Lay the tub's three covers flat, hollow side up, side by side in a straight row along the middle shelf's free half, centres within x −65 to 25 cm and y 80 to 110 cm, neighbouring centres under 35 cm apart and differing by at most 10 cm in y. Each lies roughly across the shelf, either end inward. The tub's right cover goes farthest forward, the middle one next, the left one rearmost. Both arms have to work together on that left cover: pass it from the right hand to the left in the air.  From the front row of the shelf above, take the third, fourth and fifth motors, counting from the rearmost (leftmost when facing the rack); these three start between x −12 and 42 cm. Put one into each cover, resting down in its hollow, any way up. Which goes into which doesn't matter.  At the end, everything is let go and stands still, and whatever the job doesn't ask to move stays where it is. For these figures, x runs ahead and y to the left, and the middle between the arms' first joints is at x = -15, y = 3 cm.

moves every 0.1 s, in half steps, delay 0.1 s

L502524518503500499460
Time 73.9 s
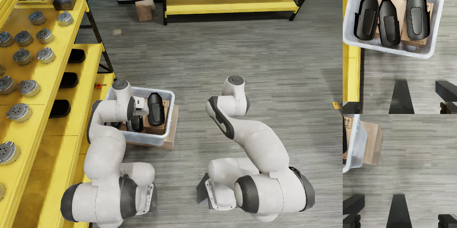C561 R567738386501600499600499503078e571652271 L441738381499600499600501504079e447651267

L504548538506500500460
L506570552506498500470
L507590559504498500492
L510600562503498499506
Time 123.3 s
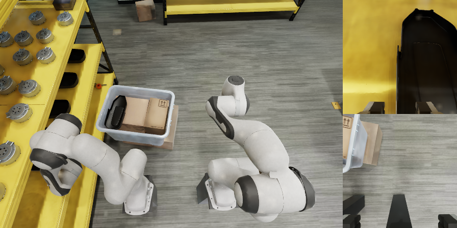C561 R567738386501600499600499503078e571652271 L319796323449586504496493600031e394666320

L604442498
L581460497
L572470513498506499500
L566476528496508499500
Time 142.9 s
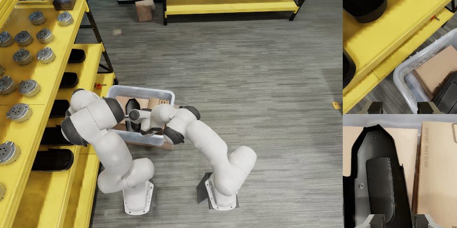C561 R433835430493592539600506503029e509717359 L364775410480597517568500574034e428654333

R489562560512476498500
R488552553509480499500
R489548545508486501500
R487544538506492502500
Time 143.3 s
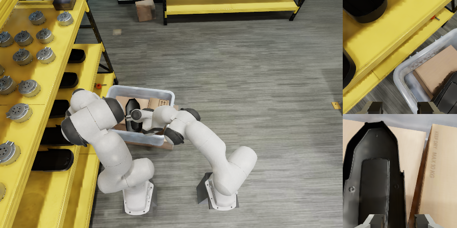C561 R434841436492591541599502514029e511726361 L364775410480597517568500574034e428654333

R488540532505494504500
R489538528505496504500
R492536527
R494534526
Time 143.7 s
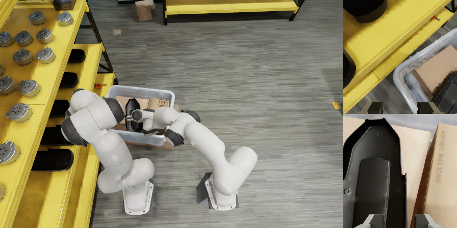C561 R433845438491590542599502516029e511732361 L364775410480597517568500574034e428654333

R494532526
R497530525
R496524522
R496520520
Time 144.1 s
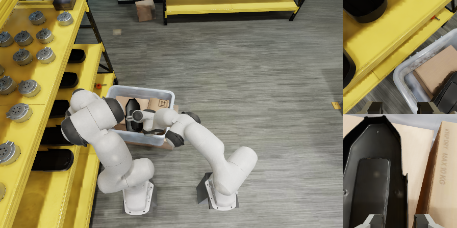C561 R433848439490590543598503517029e512736361 L364775410480597517568500574034e428654333

R497516518
R498514516
R499512514
R500514515
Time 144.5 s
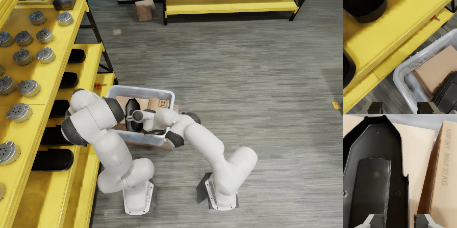C561 R433848439490590543598503517029e513738362 L364775410480597517568500574034e428654333

R498510516
R493502517
R490492515
R489486511
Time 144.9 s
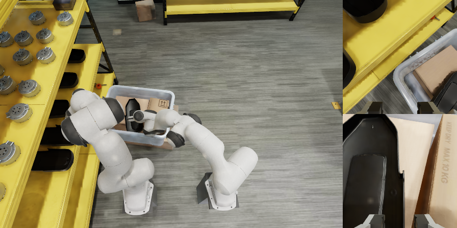C561 R434851440490590543599504516029e514741362 L364775410480597517568500574034e428654333

R490486505
R494492500
R500496496
R502500494
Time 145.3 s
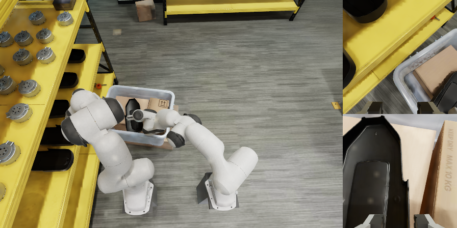C561 R432850442489589544599504516029e514742362 L364775410480597517568500574034e428654333

R502500494
R502500494
R502500494
R502500494
R502500494
R501500496
hold
R502496501
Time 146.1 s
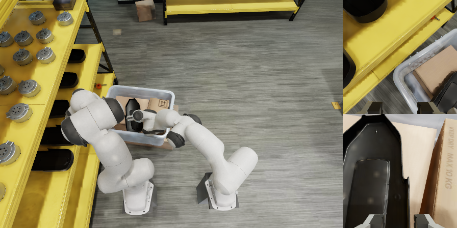C561 R432850441489590543599504517029e514742362 L364775410480597517567500574034e428654333

R502496501
R502496501
R502496501
R502510501
R503526499
R503540499
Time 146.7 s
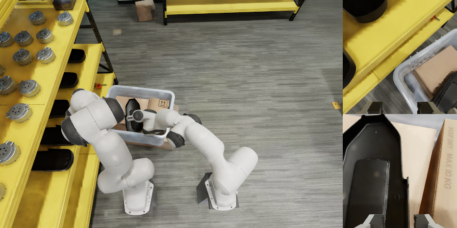C561 R433850441490590543599503517029e514742362 L364775410480597517567500574034e428654333

R501554498
R490550494499500502500
R478544491499502504500
R467534485496506505500
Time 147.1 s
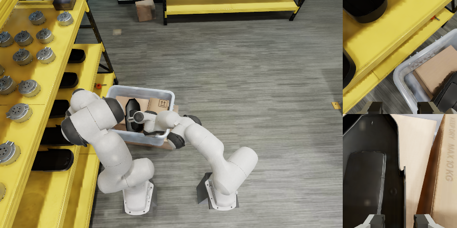C561 R433855439490590543599503517029e514745361 L364775410480597517567500574034e428654333

R461530478494508504500
R468524472491510505500
R475520471490512505500
R484516474490512505500
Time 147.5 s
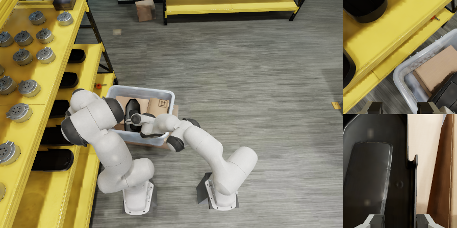C561 R429858435492591540599503514029e513749359 L364775410480597517567500574034e428654333

R494514478490512505500
R499514480490512505500
R504512478490512505500
R505512476488514504500
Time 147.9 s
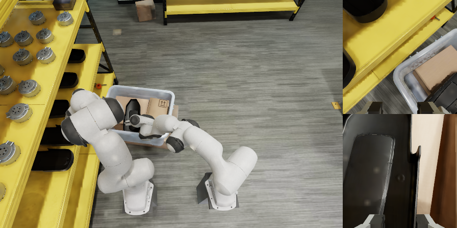C561 R429859432492592538599504511029e512749358 L364775410480597517567500574034e428654333

R505508476488514504500
R503502475488512504500
R503500482490510503500
R501500486490508503500
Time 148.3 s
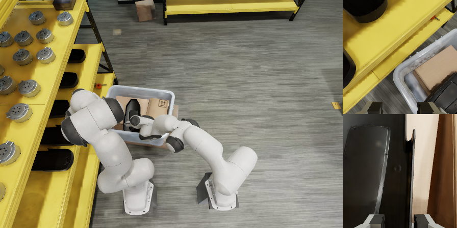C561 R429860429494593536600504508029e512748358 L364775410480597517567500574034e428654333

R500502489492508503500
R501502492492508503500e495494496
R500504494494508504500e495496496
R500504494495504502500
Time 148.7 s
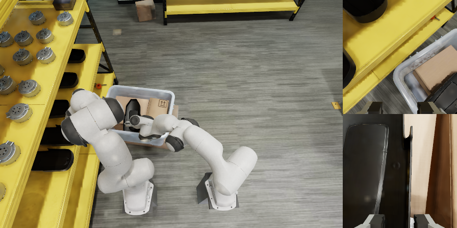C561 R430859429494594534600505504029e512746358 L364775410480597517567500574034e428654333

R500504496
hold
hold
hold
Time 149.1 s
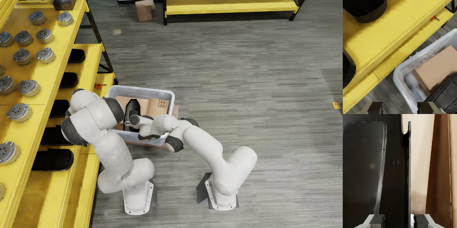C561 R429860428494594532600505503029e511746358 L364775410480597517567500574034e428654333

hold
hold
R502502501502500501471
R502502501502500501471
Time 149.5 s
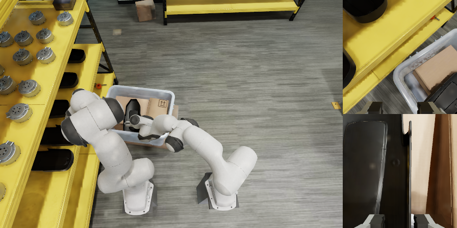C561 R430860428494594533600505504013e511746358 L364775410480597517568500574034e428653333

R499500502502500501487
R496498499500500500495
R494498498500500500495
R494498498500500500495
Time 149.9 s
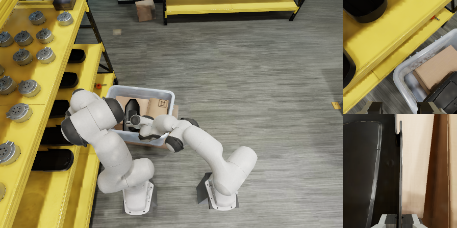C561 R430860428493594533600505504005e511745358 L364775410480597517568500574034e428653333

R494498498
R494498498
R497470501
R499444504
R502416505
R510398508
R518388509500498500495
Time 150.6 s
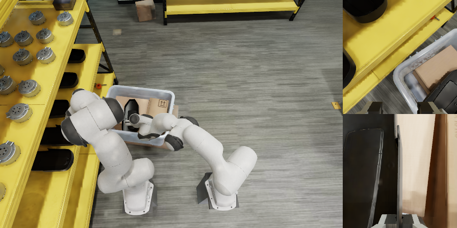C561 R428853429493594533600506505005e510738359 L364775410480597517568500574034e428653333

R527386508
R534400507500496500495
R539404505497494501495
R542404503497490501495
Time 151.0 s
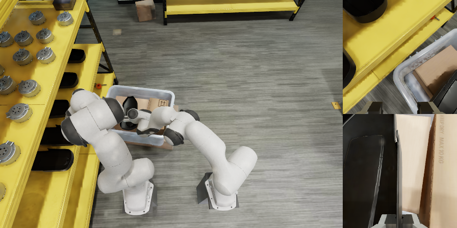C561 R429838430493594533600506506005e510723360 L364775410480597517568500574034e428653333

R540402503497486501495
R532426500497488501495
R532424495499484504495 L528494511500504500500
R533422493499482504495 L555488524499508502500
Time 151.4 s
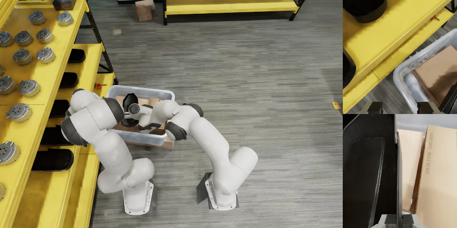C561 R433826431491594532599506509005e514710362 L364775410481597518568500574034e429653333

R537414493499480504495 L579480533500510504500
R534426496499482504495 L571480528500508504500
R539422494499478504495 L573478522500506504500
R546420492499474504495 L571478517500508506500
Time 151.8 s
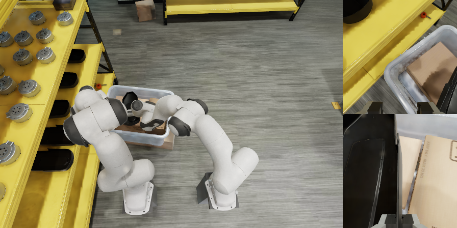C561 R437816431488594531598507517005e518700362 L376772416481596520573500569034e432652332

R551416490498470506495 L575476517500508506500
R546428492498474506495 L561480513500506506500
R551430490498472506495 L566480513500506506500
R552432488498470506495e569432506 L568480512500506506500
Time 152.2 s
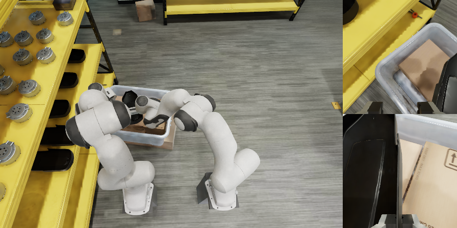C561 R443807430483595527596509528005e526691364 L387770420480596522577501564034e435650329

R557430486500466506495e576432504 L579478512499506508500
R547438489500472506495 L564480508498504506500
R550436487498472506495 L566478507498506506500
R550432487497472507495 L567476505500506506500
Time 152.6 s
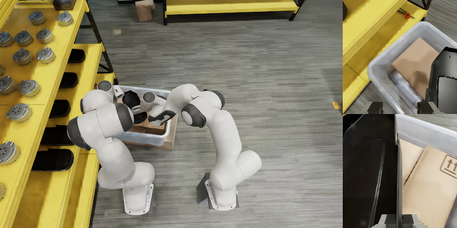C561 R451800429479595524591510541005e535683365 L399767422479595523580503560034e437649326

R553430486497470507495 L574476503499506508500
R545436490499474508495 L566480502500504506500
R531452493500482506495 L560480500500504506500
R515468495502490505495 L550482498500504506500
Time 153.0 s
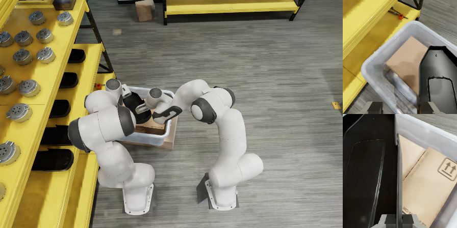C561 R457793427474595519585513551005e543678365 L409764424479595525583504556034e439648323

R503478497502494505495 L544486498498502506500
R496484499502496505495 L537488498498502506500
R496484500502496505495 L531488497
R496482505502496505495 L524490499
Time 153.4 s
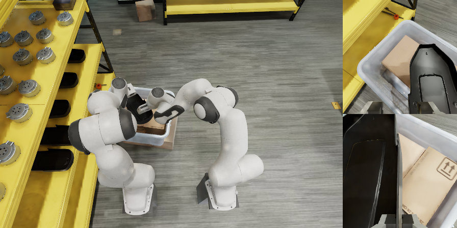C561 R458792426474595519584513552005e546676365 L416763424478594525585505553034e440647321

R499484504 L519490497500498504500
R502486505 L516492498
R503492503 L516492498500498504500
R504498501 L519492497500500506500
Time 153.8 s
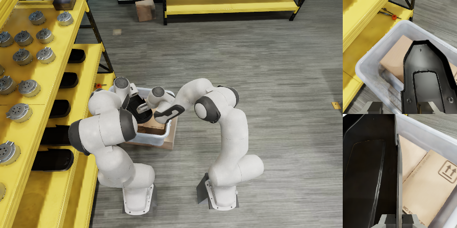C561 R458790427472594519583514554005e546676365 L419762425479594526585505552034e441647320

R501500498 L514494497
L508494497
L503496497
L500496496499494504500
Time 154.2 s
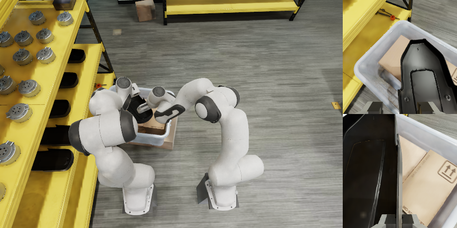C561 R458790427471594519583514554005e547676365 L421761425478594526586506550034e441647319

L500496496499494504500
L499496497500494504500
L500496500
hold
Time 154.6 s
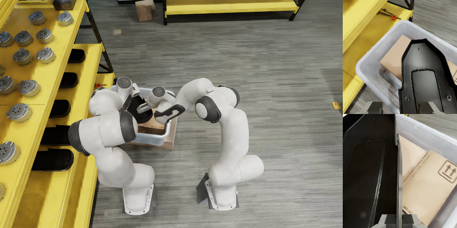C561 R458790427471594519583514554005e547676365 L421761424476594525585508552034e441647319

hold
hold
hold
hold
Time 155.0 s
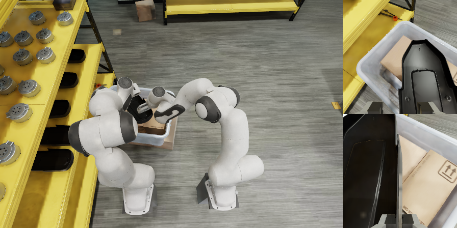C561 R458790427471594519583514554005e547676365 L421761424476594525585508553034e441647319

hold
hold
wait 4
L497530501491500490500
L494560500484498481500
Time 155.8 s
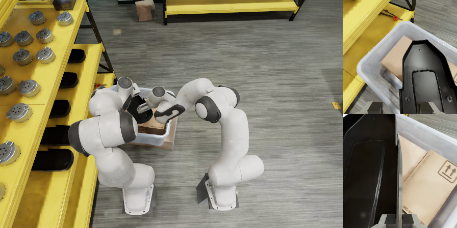C561 R458790427471594519583514554005e547676365 L421761424476594525584508553034e441647320

L492578499480498475500
L490602503476498473500
L489614506476498473500
L489614513475498475500
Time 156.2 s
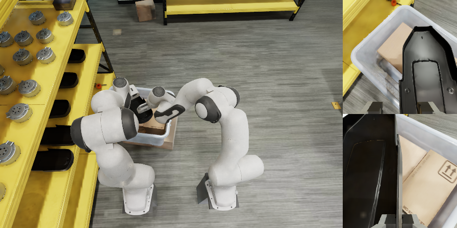C561 R458790427471594519583514554005e547676365 L421770421489598514584501555034e442649325

L489588517483498483500
L493580517489500489500
L499570514495500491500
L501564509497502492500
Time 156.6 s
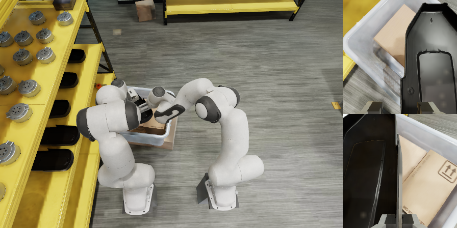C561 R458790427471594519583514554005e547676365 L420781421495600506583501556034e442652335

L501560509498502493500
L496554509500502494500
L496548511
L496544511
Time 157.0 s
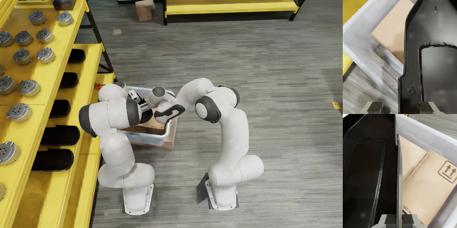C561 R458790427471594519583514554005e547676365 L421786420496600505583500556034e442654339

L496542511
L496542511500500494500
L496544511
L494540510
